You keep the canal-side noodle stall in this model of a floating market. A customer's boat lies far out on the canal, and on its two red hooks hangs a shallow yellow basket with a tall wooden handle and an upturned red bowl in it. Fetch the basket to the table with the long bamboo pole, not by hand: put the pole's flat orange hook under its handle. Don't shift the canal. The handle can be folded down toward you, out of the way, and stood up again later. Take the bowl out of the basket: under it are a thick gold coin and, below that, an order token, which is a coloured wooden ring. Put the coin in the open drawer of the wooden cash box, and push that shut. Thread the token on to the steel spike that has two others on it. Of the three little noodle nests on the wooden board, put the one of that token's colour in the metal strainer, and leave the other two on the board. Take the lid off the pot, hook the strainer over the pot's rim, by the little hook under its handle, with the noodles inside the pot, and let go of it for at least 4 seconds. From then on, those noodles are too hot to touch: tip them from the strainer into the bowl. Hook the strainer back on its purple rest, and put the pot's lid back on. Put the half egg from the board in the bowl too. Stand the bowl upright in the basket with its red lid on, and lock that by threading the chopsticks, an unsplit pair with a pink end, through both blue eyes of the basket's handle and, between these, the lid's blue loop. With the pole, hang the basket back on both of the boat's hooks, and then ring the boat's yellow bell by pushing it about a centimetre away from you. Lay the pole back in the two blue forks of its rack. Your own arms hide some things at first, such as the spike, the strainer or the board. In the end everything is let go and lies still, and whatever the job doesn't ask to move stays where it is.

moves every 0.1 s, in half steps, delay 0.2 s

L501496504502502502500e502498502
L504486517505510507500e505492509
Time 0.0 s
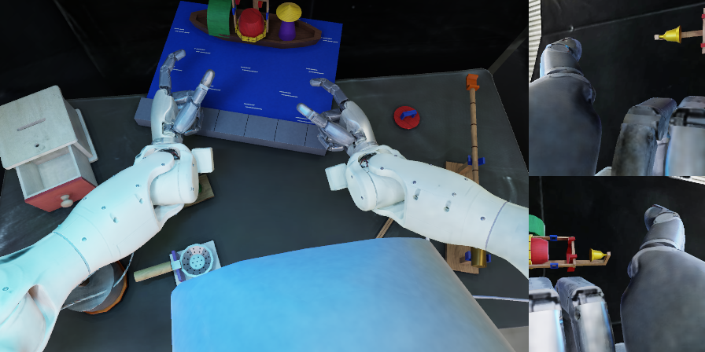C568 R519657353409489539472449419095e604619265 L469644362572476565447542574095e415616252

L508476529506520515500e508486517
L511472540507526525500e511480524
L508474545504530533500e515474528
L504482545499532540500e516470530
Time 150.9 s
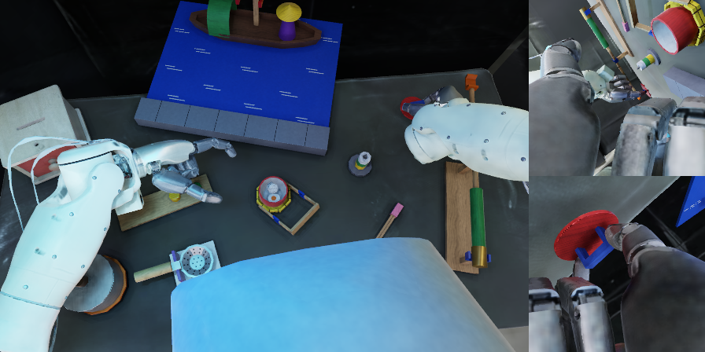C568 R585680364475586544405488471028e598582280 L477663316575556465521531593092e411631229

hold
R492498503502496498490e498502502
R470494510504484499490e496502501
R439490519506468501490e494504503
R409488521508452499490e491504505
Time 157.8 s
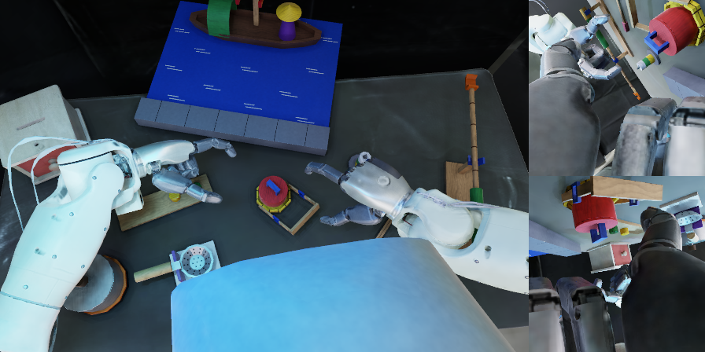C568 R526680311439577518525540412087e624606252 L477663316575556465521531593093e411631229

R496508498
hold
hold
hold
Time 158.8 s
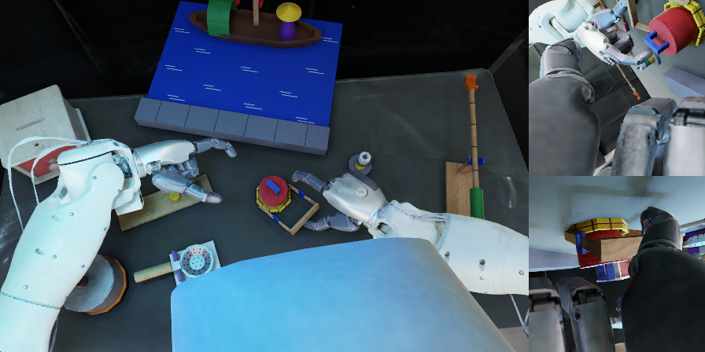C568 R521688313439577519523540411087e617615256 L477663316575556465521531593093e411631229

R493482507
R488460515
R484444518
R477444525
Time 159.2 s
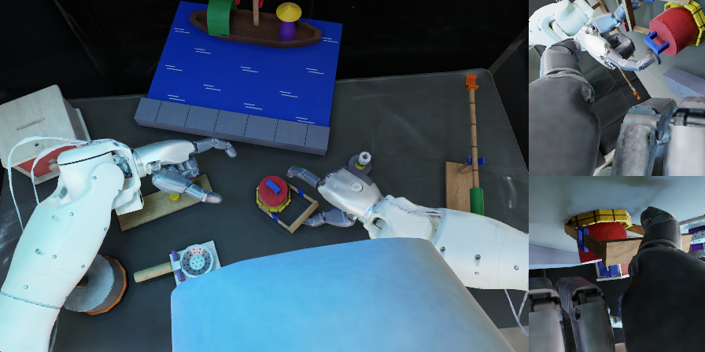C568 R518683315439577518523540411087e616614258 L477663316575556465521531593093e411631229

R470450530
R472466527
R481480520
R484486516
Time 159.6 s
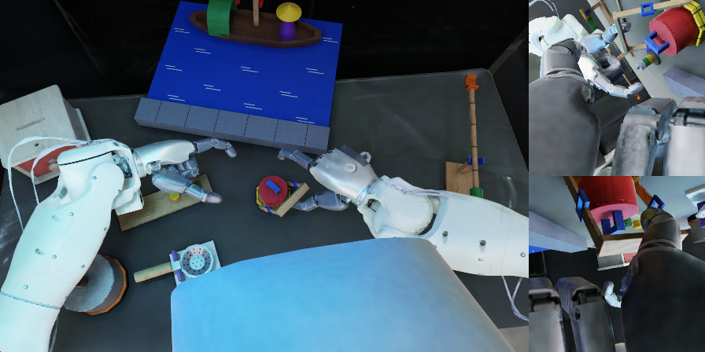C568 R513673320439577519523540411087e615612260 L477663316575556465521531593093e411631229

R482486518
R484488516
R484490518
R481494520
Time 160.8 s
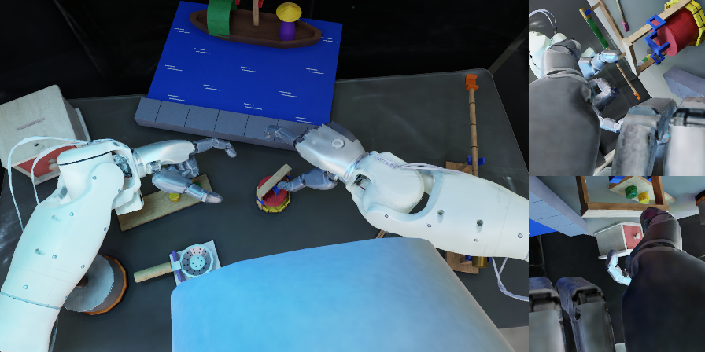C568 R508659325439577519523540411087e613608264 L477663316575556465521531593093e411631229

R502484500500500500470
R500496500500500500489
R500500500500500500495
hold
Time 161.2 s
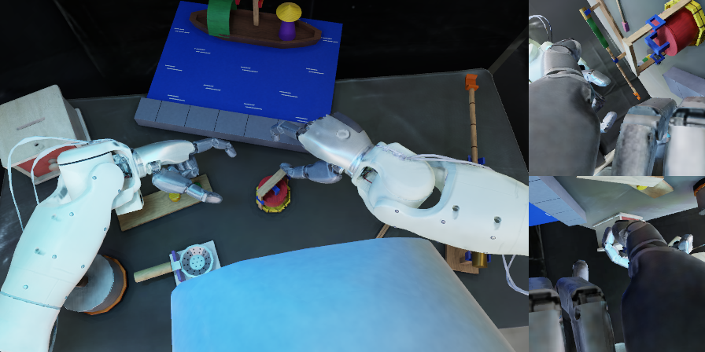C568 R508655325439577519524540412034e615606263 L477663316575556465521531593093e411631229

hold
R506506499500496498500e502496500
R521524495503490488500e506486499
R545544492507482479500e512474498
R574562485508472469500e519462494
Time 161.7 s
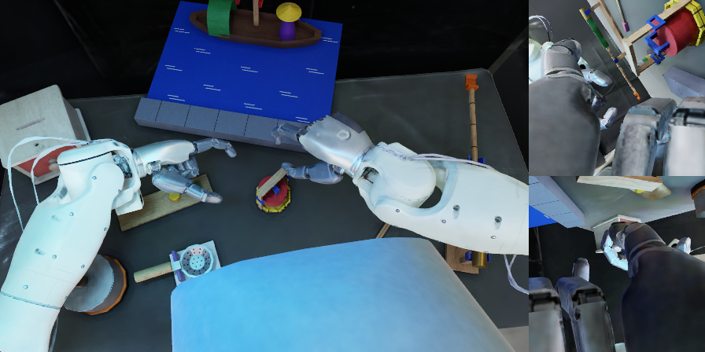C568 R510657325441579517528540413034e616604263 L477663316575556465521531593093e411631229

R603574481505468462500e523454491
R630580476501468458500e524452487
R651578471497468457500e525452481
R660570466491472459500e525456479
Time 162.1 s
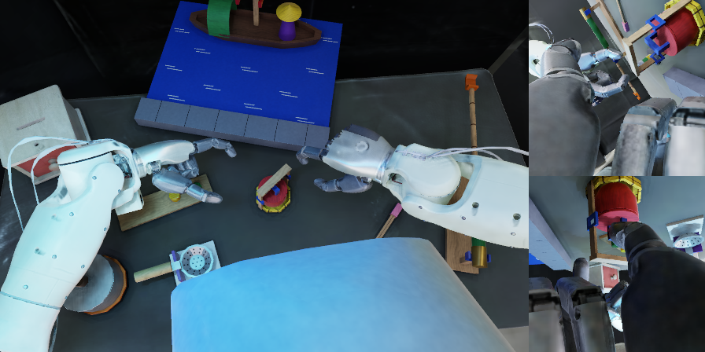C568 R531673320461592509558531424034e620596261 L477663316575556465521531593093e411631229

R656556459489476462500e523462477
R640542457488480468500e519470476
R609528465489486476500e514480482
R565514478492492487500e507488489
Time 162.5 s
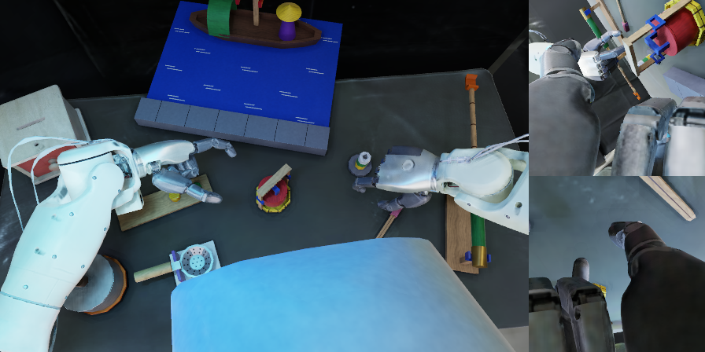C568 R563686311488599496577507436034e625588257 L477663316575556465521531593093e411631229

R525504493497498496500e502496496
R504500499
hold
hold
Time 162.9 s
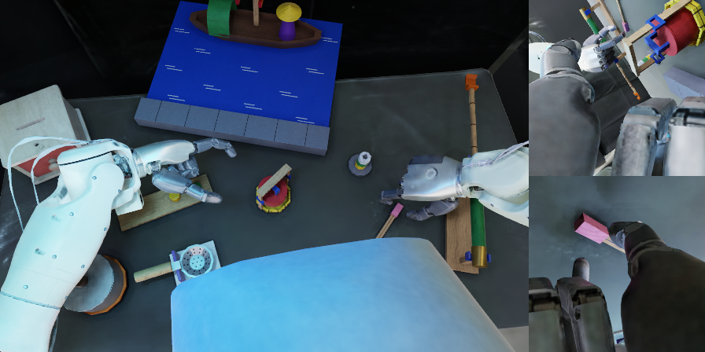C568 R571687309494599492579500438034e626586256 L477663316575556465521531593093e411631229

hold
R500512502
R500524502
R498528500
R498522500
R498512500
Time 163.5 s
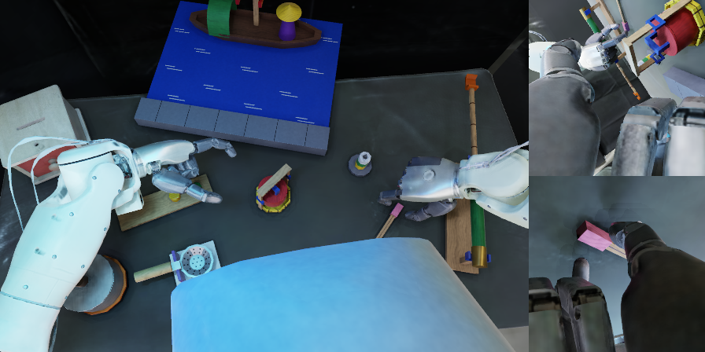C568 R571691309494600492579500438034e625587257 L477663316575556465521531593093e411631229

R498506500
R498504500500500500466
R498502500500500500466
R500500500500500500493
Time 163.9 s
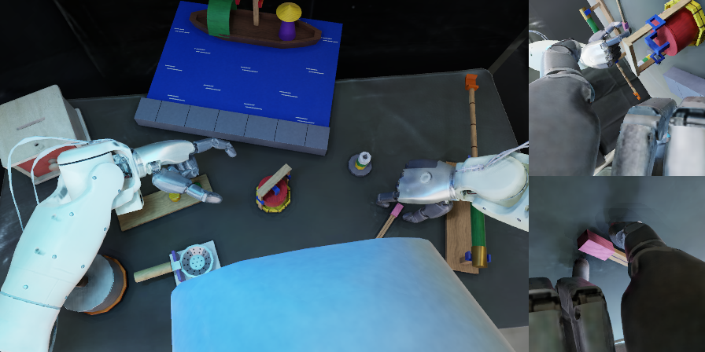C568 R571693309494600492579500439010e624588258 L477663316575556465521531593093e411631229

R500500500500500500493
R500500500500500500493
R500466500
R500432500
R502420502
R502418502e520466466
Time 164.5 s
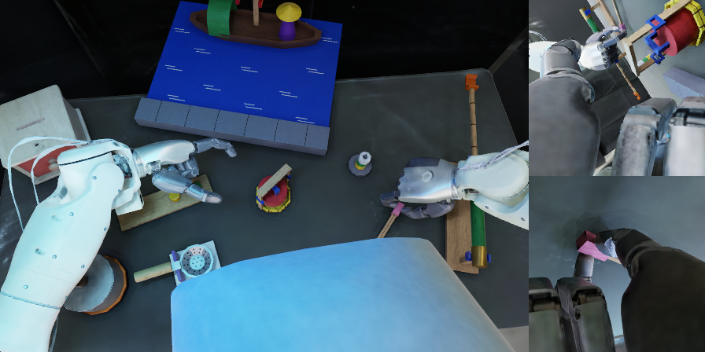C568 R571686309494600492579500439010e626585255 L477663316575556465521531593093e411631229

R502422502e518470468
R500426502
R500458500
R502488502
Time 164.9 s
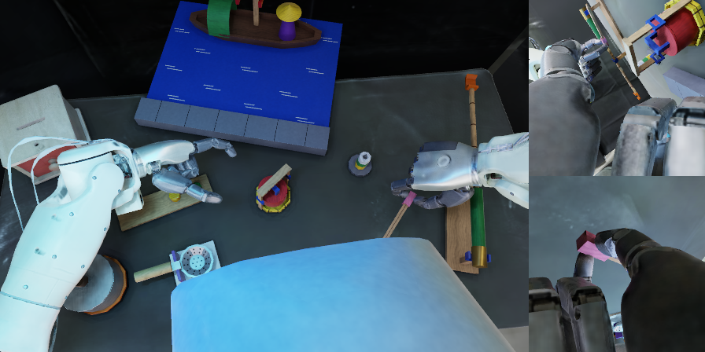C568 R571670309494600492579500439010e630580249 L477663316575556465521531593093e411631229

hold
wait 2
R500502512500500498493e495500511
R500504548503500490493e481502536
R486506591506502485493e461508568
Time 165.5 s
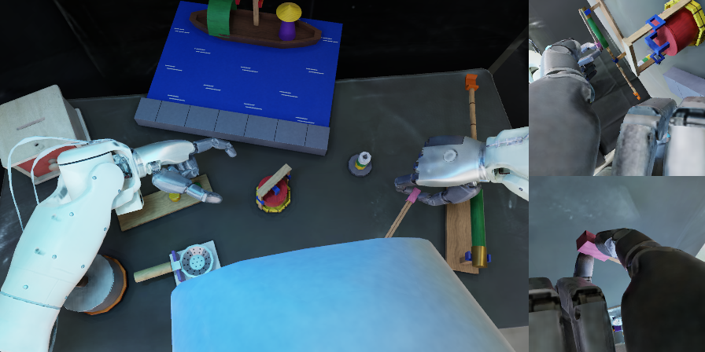C568 R571668310495600493579500438010e629580250 L477663316575556465521531593093e411631229

R461512620510504485493e440522589
R423518627509504491493e423542597
R389524615504508499493e410562591
R368532588499512508493e404574575
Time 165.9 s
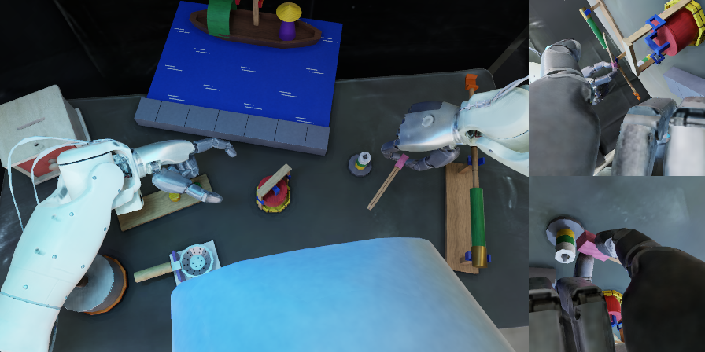C568 R564670334504600499577496436010e618585263 L477663316575556465521531593093e411631229

R372538558494512513493e411576553
R395538531492512513493e425564533
R434526512493508507493e454540516
R473510503e481516506
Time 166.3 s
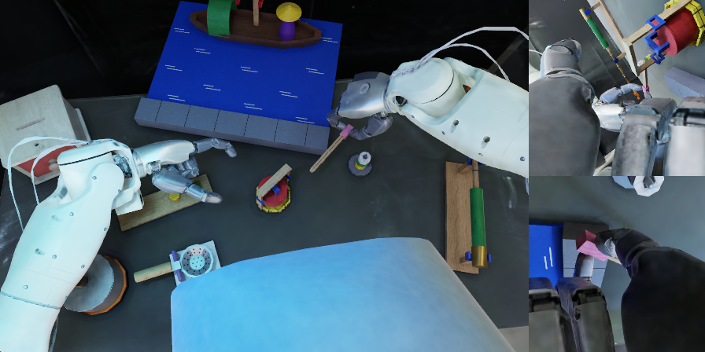C568 R539677349497600497570500429010e602597276 L477663316575556465521531593093e411631229

R496502501
hold
hold
hold
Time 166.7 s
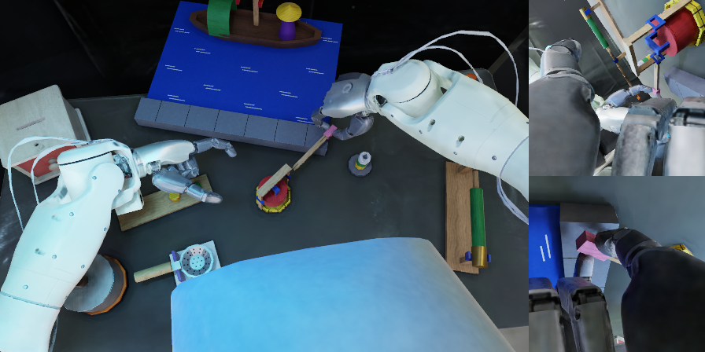C568 R536678349496600495569499428010e598601277 L477663316575556465521531593093e411631229

hold
R491502491502500502493
R484504482501502504493
R482504480
R488502486
R488502486498502502493
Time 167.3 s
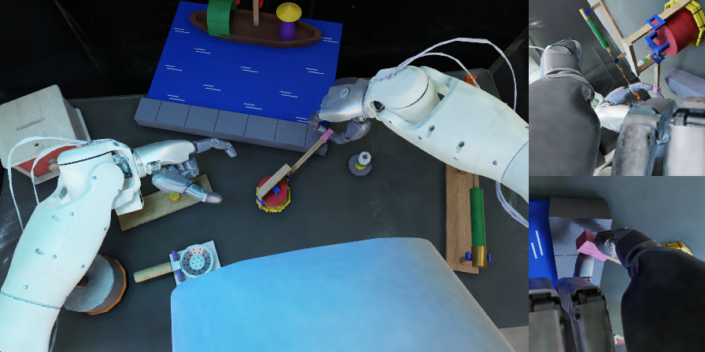C568 R533679346494600496569501428010e599602277 L477663316575556465521531593093e411631229

R484504484498502504493
R482504484498500504493
R486504486498500504493
R486504486
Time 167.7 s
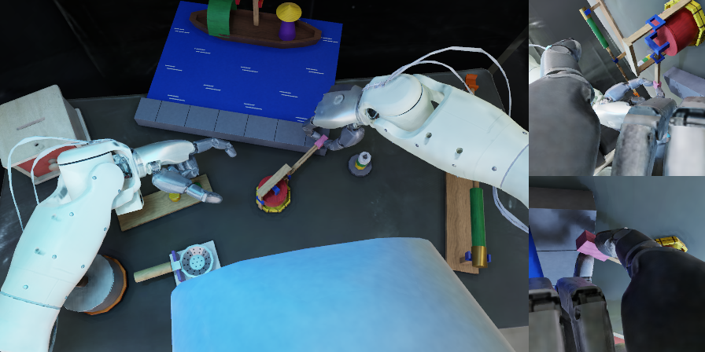C568 R529679343492600494569501427010e600602276 L477663316575556465521531593093e411631229

R488502486498500502493
R489502489
R491502491498502502493
R491502491
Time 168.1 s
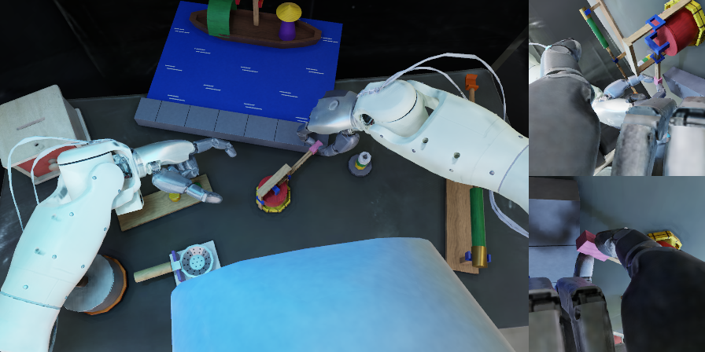C568 R527680340491599493569501427010e600603276 L477663316575556465521531593093e411631229

R493500493e498492504
R493500493e498490504
R493498495
R493500495
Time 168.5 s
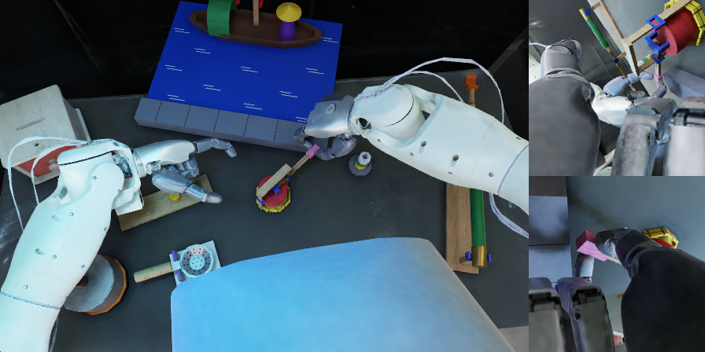C568 R525680338490599492568501427010e600602276 L477663316575556465521531593093e411631229

R495500495
R495500495
R495500495
R495500493
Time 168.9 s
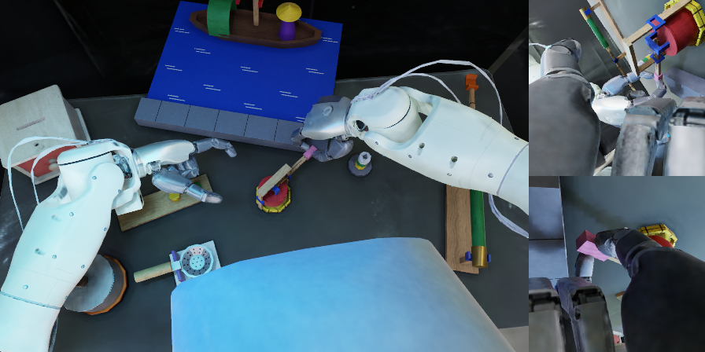C568 R524680338490599493568501427010e600602276 L477663316575556465521531593093e411631229

R495500493
R495500495
R495500495
R497502496
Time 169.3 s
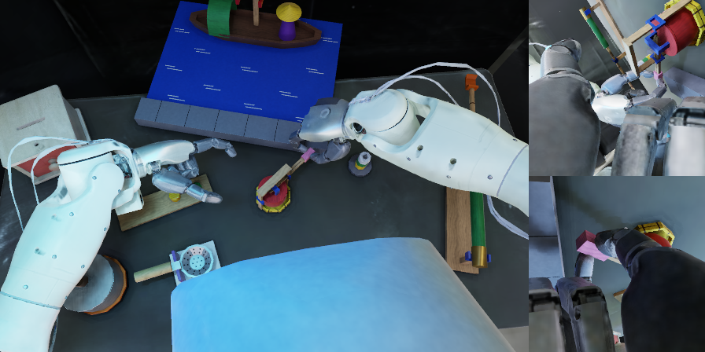C568 R523680336490599493568501427010e600602276 L477663316575556465521531593093e411631229

R497502496
R495500495
R497500496
hold
